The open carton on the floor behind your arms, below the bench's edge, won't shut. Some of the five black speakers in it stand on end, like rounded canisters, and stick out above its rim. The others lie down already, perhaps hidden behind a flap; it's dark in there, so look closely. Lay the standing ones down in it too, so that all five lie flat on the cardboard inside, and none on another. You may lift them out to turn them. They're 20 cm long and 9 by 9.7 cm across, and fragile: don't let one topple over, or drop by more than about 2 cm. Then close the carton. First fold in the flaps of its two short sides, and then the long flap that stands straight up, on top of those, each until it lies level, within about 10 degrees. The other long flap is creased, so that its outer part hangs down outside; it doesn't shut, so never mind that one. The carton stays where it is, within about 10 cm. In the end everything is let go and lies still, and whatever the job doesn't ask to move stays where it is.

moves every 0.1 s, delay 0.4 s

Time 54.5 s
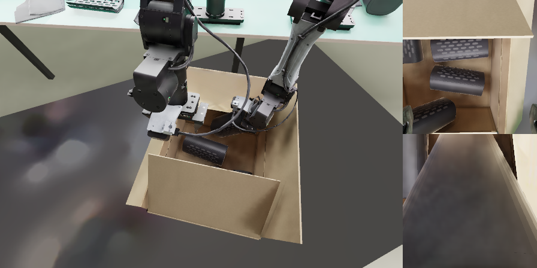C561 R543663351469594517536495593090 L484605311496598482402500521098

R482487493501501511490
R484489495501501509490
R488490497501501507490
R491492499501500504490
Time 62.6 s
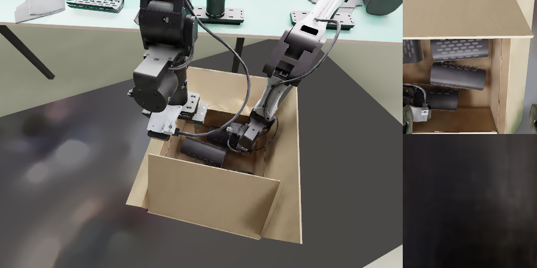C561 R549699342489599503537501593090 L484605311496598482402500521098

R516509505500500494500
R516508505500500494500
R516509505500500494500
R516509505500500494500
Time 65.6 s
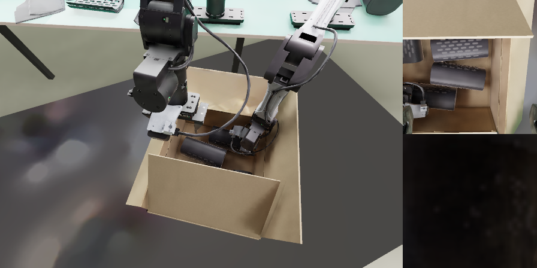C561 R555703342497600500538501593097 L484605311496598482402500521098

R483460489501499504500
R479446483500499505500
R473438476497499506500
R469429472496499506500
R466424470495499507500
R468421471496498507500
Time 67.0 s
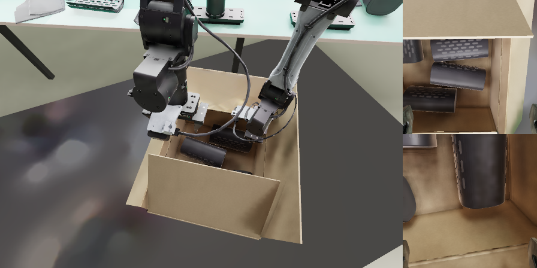C561 R550655338495600505536497593097 L484605311496598482402500521098

R487419496501492509500
R486422510502490510500
R485425520502489511500
R483435534503488512500
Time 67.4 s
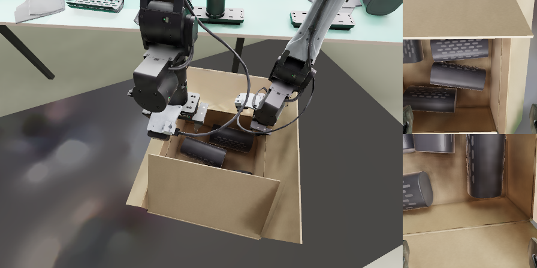C561 R548633334490599504530499595097 L484605311496598482402500521098

R479443541502487513500
R476455539502489513500
R476462531501490512500
R479472513499491511500
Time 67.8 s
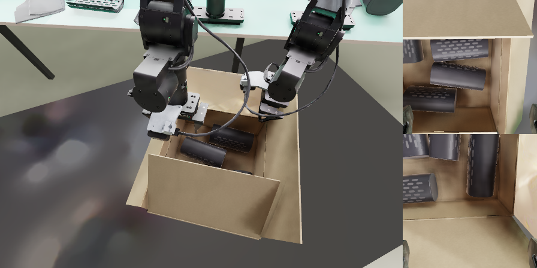C561 R547612338484599505522499598097 L484605311496598482402500521098

R482479502498493509500
R484483496497496508500
R484484494497497508500
R484484494497499508500
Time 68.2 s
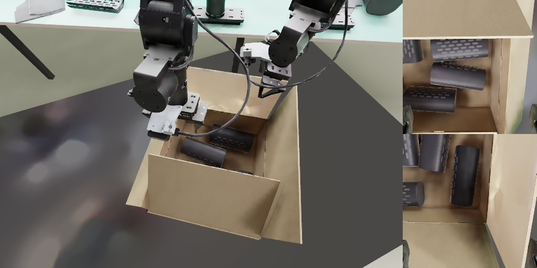C561 R544604351478597507514496599097 L484605311496598482402500521098

R484484494496499508500
R485485494496499507500
R488489494496500506500
R491494494497500504500
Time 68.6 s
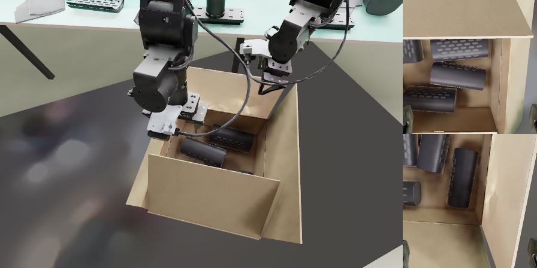C561 R544603352477597507511495599097 L484605311496598482402500521098

R495498495498500503500
R496499495
R497499496
R499500497
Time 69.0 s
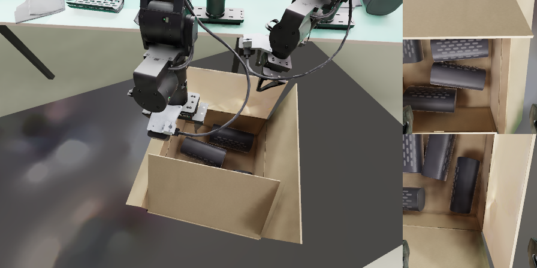C561 R542600352473596506510497599097 L484605311496598482402500521098

R500500498
hold
hold
hold
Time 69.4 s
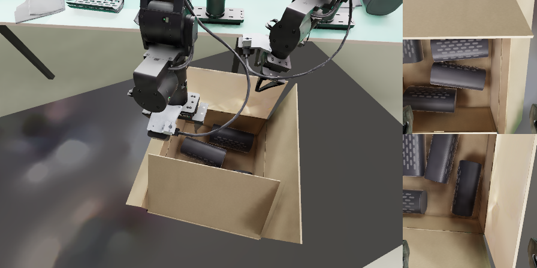C561 R541599351471596504511499599097 L484605311496598482402500521098

R506504507502501496460
R510507515503502493460
R518512527506503487460
R525517538508504482460
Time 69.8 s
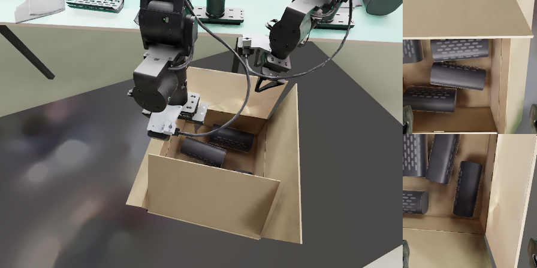C561 R541599351471596504511499599097 L484605311496598482402500521098

R529519538508503481460
R536521541509502478470
R539522541510502476485
R539522541510502476500
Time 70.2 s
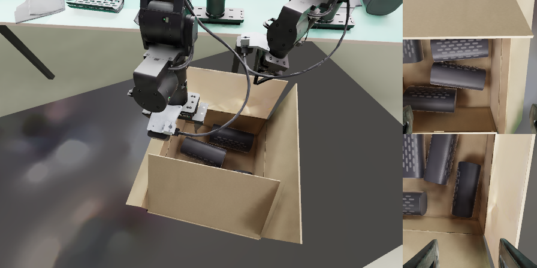C561 R540600354474596507514497599030 L484605311496598482402500521098

R537531538509502478500 L499504493499500501500
R537541536508501479500 L498508486
R534543531507501481500 L496510482497500501500
R525545520503501486500 L494517472496500501500
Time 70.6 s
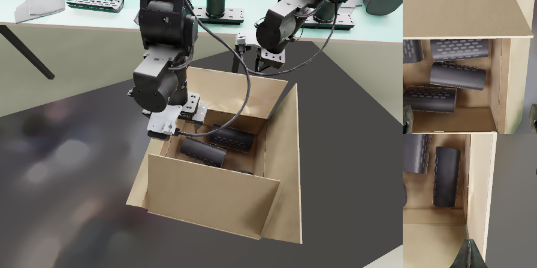C561 R544604364486598513517489598000 L484605311496598482402500521098

R517546509500500491500 L494521466495500501500
R513544505499500494500 L493521460493500502500
R509534490498500494500 L493522458492500502500
R505523475497501495500 L494522457492500502500
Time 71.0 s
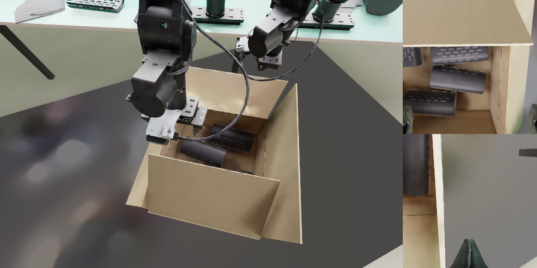C561 R551614374499597522516478596000 L483607308496598481402500521098

R501516463496501496500 L493523454491501502500
R500514455495501496500 L494529459493501502500
R503514456495502495500 L496533465494501501500
R506514462497503493500 L497534471495501501500
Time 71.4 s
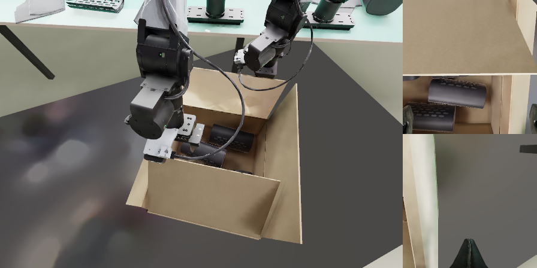C561 R551624373500597523515478596000 L480613297495597477402500521098

R508517464497504492500 L497537477496501501500
R510520466498504492500 L498538481497501501500
R512522469498504491500 L498537482497501501500
R513527471498503491500 L502533498
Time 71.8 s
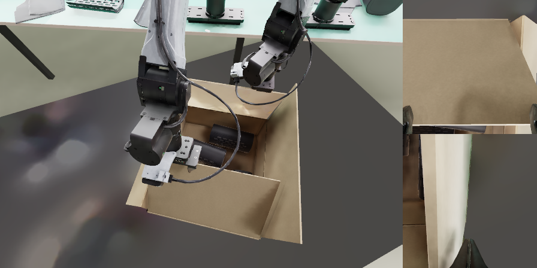C561 R545626357495599515513486598000 L479623287494596473402500520098

R513530471498503491500 L505529512498501500500
R513532473498503491500 L507525521
R513537473498502492500 L508524525499501500500
R512540473497502492500 L506519521497501501500
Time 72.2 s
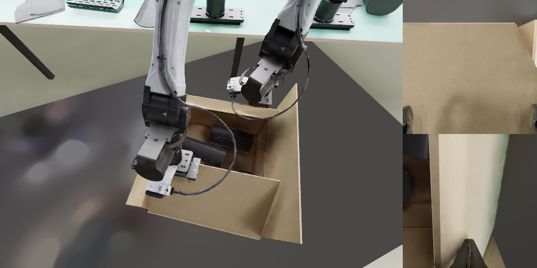C561 R542630344494599509514492599000 L478634285494596473402500520098

R511542474497502493500 L505514517496501501500
R511545476496502493500 L503516512496501501500
R511547477496502494500 L502519508496501501500
R511548479495502494500 L501522506496501501500
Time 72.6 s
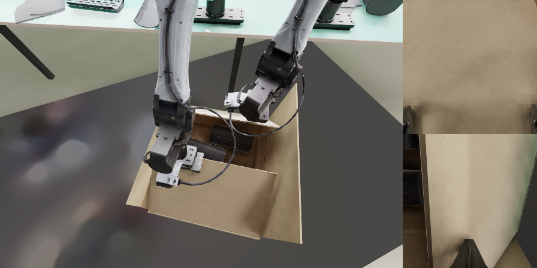C561 R541637334495600506514495599000 L481646297496597478402500520098

R512551482495502494500 L502534511498501500500
R512553485495502494500 L504546518501501500500
R513552487495501495500 L506551522503501499500
R514554490495501495500 L505551519504501499500
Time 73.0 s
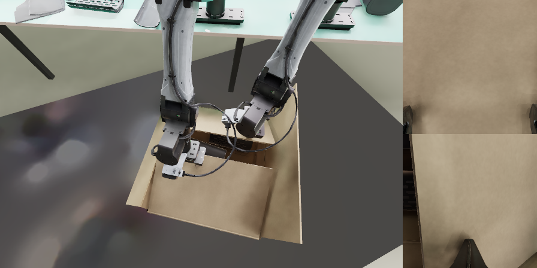C561 R539648325495600501514499599000 L482650301495597476402500520098

R515556493495501495500 L502548511
R515546495496501495500 L500534501
R515543498496501494500 L499529498499501500500
R515540499496501494500 L499527497500501500500
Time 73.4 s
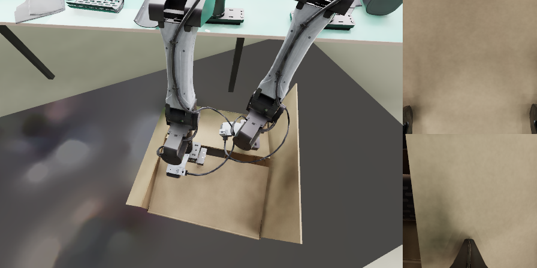C561 R538661321494600497515504599000 L484664307496598481402500520098

R514533499496501495500 L498521497
R516526503498501494500 L501516503
R517519505499501494500 L502510508
R517516505500500493500 L502509507
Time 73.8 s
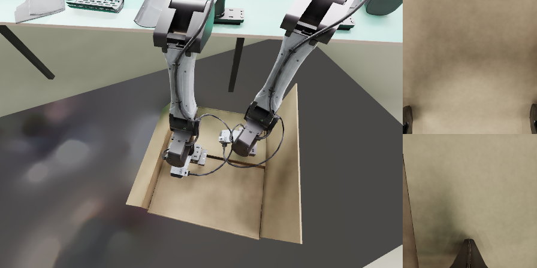C561 R538671319493600493515508599000 L484673307496598481402500520098

R517501505500500493500 L501492507
R517486506500500493500 L501475507
R517465507501501494500 L499453507501501500500
R514443504501501495500 L496431500
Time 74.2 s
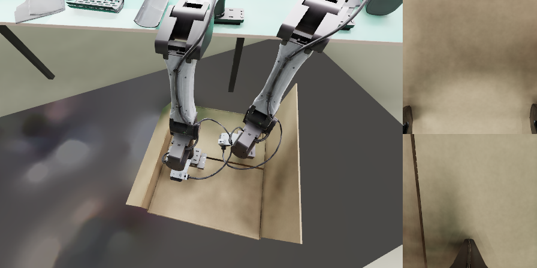C561 R538673318493599491515510598000 L484675306496598480402500520098

R508425495500501497500 L489414486494501502500
R505441491 L488432481493501502500
R512446499502500496500 L488436489495501501500
R521451512506500494500 L488441501499501500500
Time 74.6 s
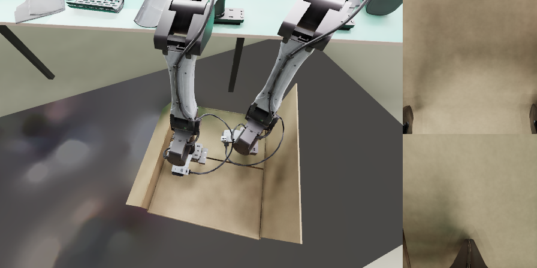C561 R542669323497600494515506599000 L485669312497599485402500520098

R527443522510500492500 L489433511501501500500
R524432517509501493500 L486422504499500501500
R520427513508501495500 L485416499496500501500
R524429516508501495500 L486418500497499501500
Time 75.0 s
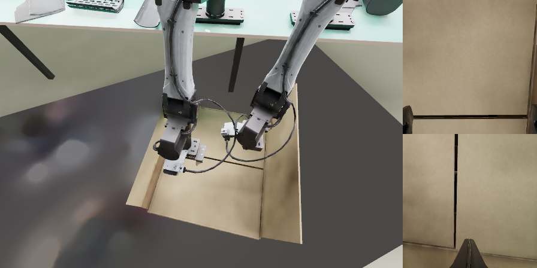C561 R541650318494599490515511598000 L482648305495597477402500521098

R530434521510501495500 L488423507499499500500
R537439523510501494500 L491434510500499499500
R541441523510501495500 L494441510
R535456522509501495500 L496459507
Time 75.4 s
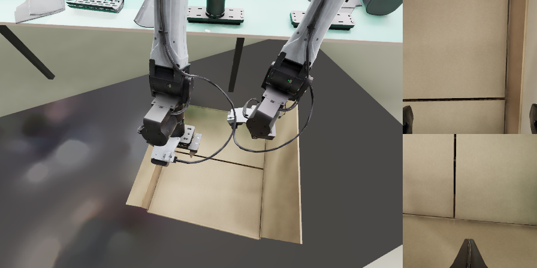C561 R543628317496600492515509598000 L478624303493596472402499522098

R527471521508502496500 L499473504
R520485521508502496500 L499482501
R517491521508502496500 L499484500
R516489518507502497500 L498483498497500499500
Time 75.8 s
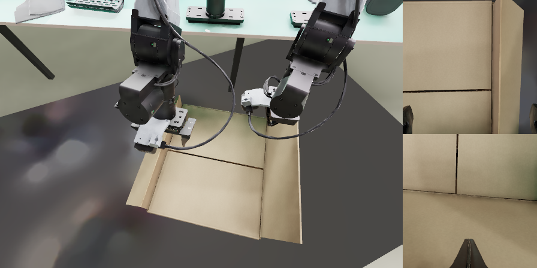C561 R552609318497600493513507599000 L475609305492596473402498522098

R515486515506501498500 L498483496496500500500
R514485514505501498500 L497484495496500500500
R513486514505501498500 L498487496497500500500
R511490514505501498500 L499494498
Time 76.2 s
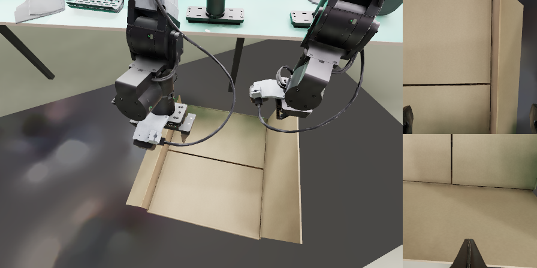C561 R554606320499600496515504599000 L475608306494597475402499521098

R510492514505501498500
R509494514505501498500
R508494513505501499500
R508494513504501499500
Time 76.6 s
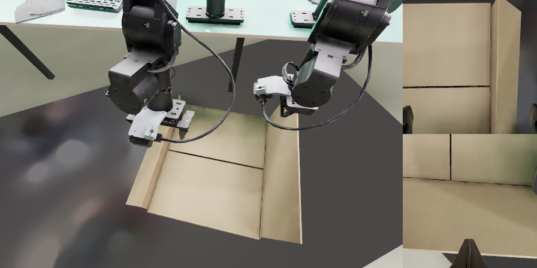C561 R556604320499600496515504599000 L475604305494596472402500522098

R508494513504501499500
R507495511504501499500
R504497507503500499500
R502500505
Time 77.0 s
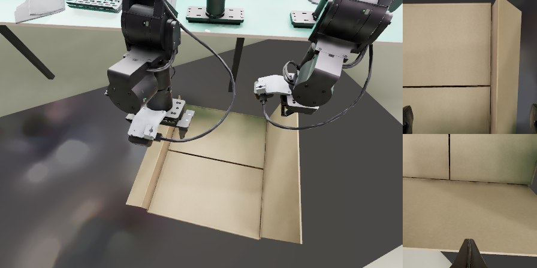C561 R556603320499600497515503599000 L475604305494596472402500522098

R501500502
hold
hold
hold
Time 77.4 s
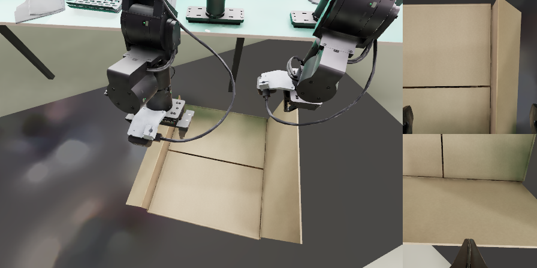C561 R558602323500600500516500599000 L475604305494596472402500522098

hold
R510503497499501498540
R521507494499501496540
R534511491498502494540
R542514487497503492540
R544515484495504491540
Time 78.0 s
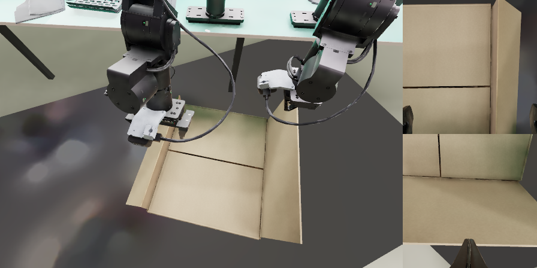C561 R558602323501600501516499599014 L475604305494596472402500522098

R542519481494505491533
R540524481494506490516
R538528481494506490507
R530540485495505491500
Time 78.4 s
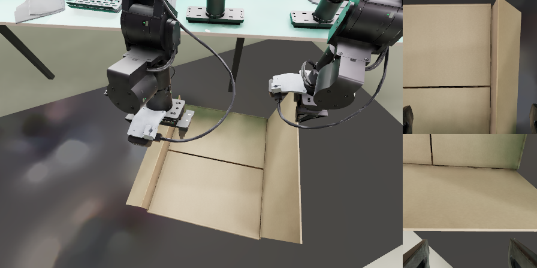C561 R570605323504600504515496599081 L475604305494596472402500522098

R522552489497504493500
R515554493498504494500
R498549496498503496500
R484542497497502497500
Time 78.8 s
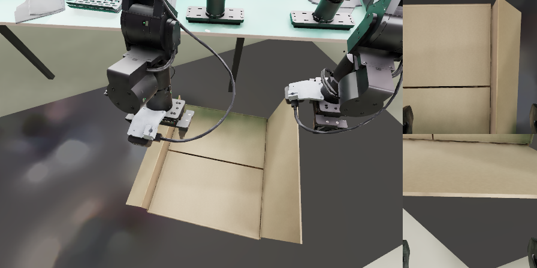C561 R580608319509600499518499598097 L475604305494596472402500522098

R482533497497501498500
R471525501497501498500
R464517502497499499500
R460514503497498500500
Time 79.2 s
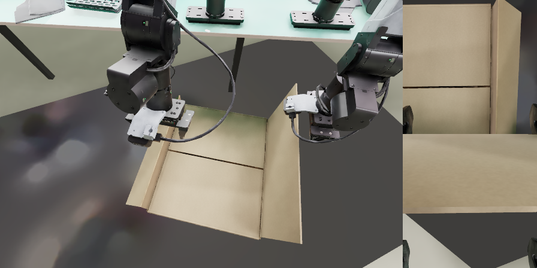C561 R582621320511599500520497598097 L475604305494596472402500522098

R456516504498498501500
R454517505499497503500
R455518506500497504500
R454521508501497505500
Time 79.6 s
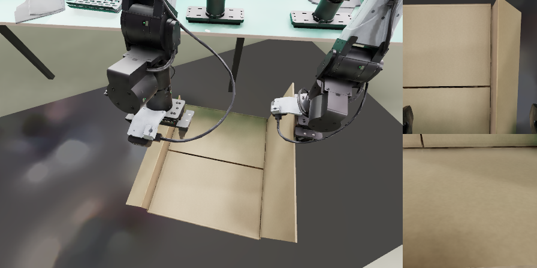C561 R572624322510599499523498597097 L475604305494596472402500522098

R453523509502497505500
R454525510502497505500
R455529510502497506500
R456533511502497506500
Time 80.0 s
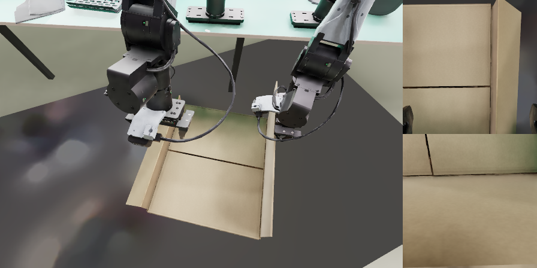C561 R559625323507600498523500597097 L475604305494596472402500522098

R458535509502497506500
R458540508502497507500
R458542507501497507500
R460543506501497507500
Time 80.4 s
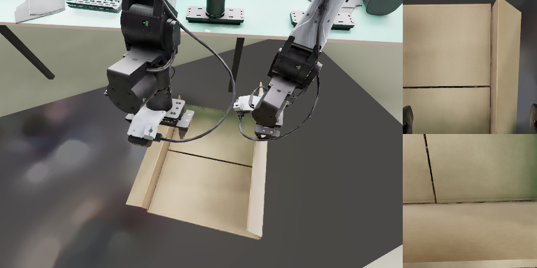C561 R546629326503600500523499597097 L475604305494596472402500522098

R462546506500498507500
R464549506500498507500
R467549505500498507500
R470552505500498507500
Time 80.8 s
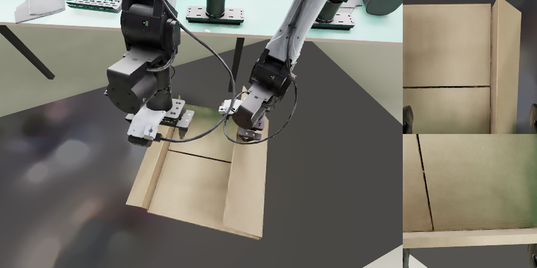C561 R536638329498600503522498597097 L475604305494596472402500522098

R473554505500498508500
R475553505500498508500
R478555505500498508500
R480556504500499508500
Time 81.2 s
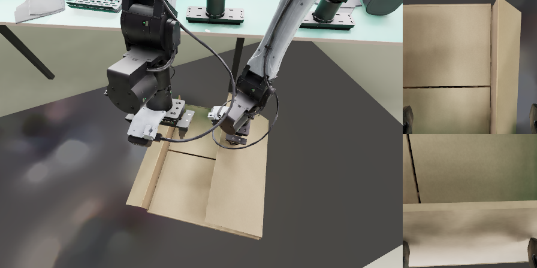C561 R528649330493600504522498598097 L475604305494596472402500522098

R484546503499499507500
R487543504499499506500
R488541504499499506500
R488534503499499505500
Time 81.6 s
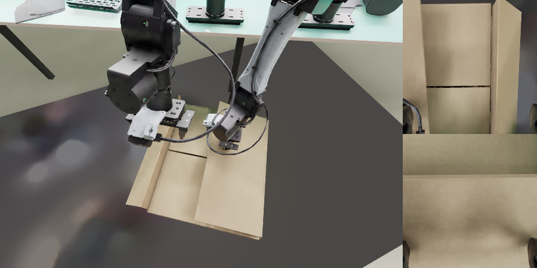C561 R523662331487599505521497598097 L475604305494596472402500522098

R492527505499499504500
R494519506
R493516505
R495501505
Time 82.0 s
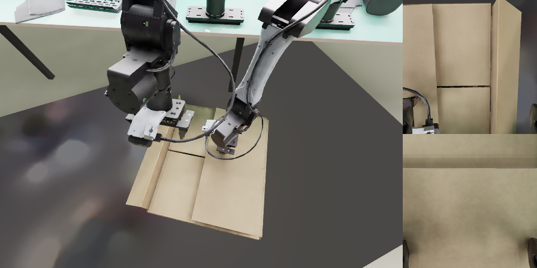C561 R521671330484598505521498598097 L475604305494596472402500522098

R495486506
R497485506
R497469502
R492454493497500504500
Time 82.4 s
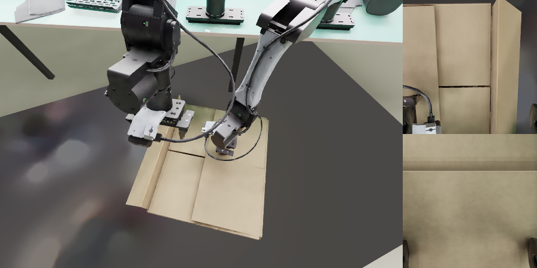C561 R520672331482598505521499598097 L475604305494596472402500522098

R494445492497500504500
R497444491497500504500
R504448495498500503500
R512452500
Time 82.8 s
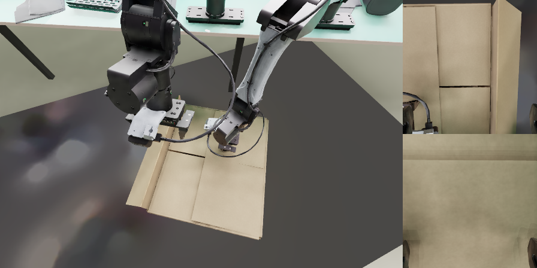C561 R524668335485599508520496598097 L475604305494596472402500522098

R518454501
R518453499
R517452499
R516452500
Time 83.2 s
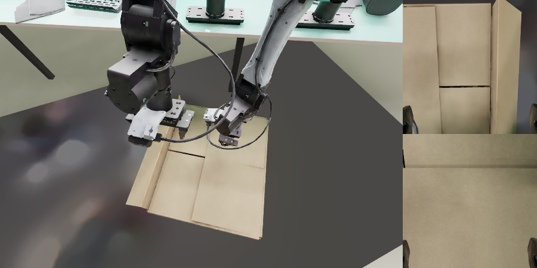C561 R523652333481598504520500598097 L475604305494596472402500522098

R515456502
R515462503
R514469503
R512480504
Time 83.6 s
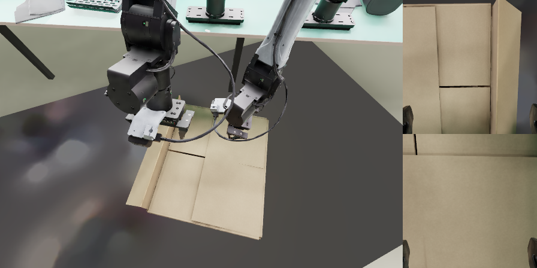C561 R528638333480598504519500598097 L475604305494596472402500522098

R510483504
R509484504
R509483504
R507482502
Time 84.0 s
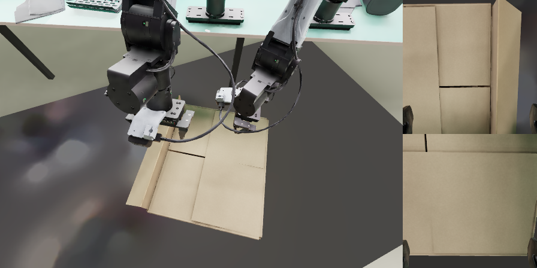C561 R531628332480598503520501598097 L475604305494596472402500522098

R507483501
R507485501
R507486502
R507486502
